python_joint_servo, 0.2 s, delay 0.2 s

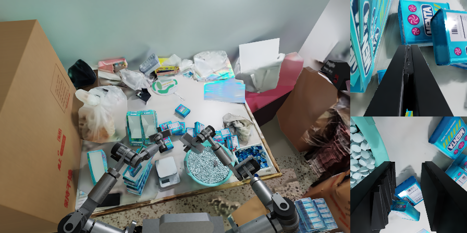R joints 158 -90 -103 -61 25 97 -102, 513 -73 154, 31 17 -93, 56 77 32, 25. L joints -15 101 77 -48 -146 19 -80, 652 90 84, 57 -7 -82, 22 -95 23, 0. Camera -106 41 1398, 57 -3 -82, -3 -100 1
right.servo_j([2.760, -1.573, -1.791, -1.061, 0.443, 1.692, -1.779])
right.gripper.move(0.025)
left.servo_j([-0.260, 1.759, 1.345, -0.833, -2.545, 0.336, -1.405])
left.gripper.move(0.000)

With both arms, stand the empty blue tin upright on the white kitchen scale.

right.servo_j([2.795, -1.679, -1.947, -0.869, 0.408, 1.444, -2.186])
left.servo_j([-0.260, 1.759, 1.349, -0.839, -2.546, 0.329, -1.407])
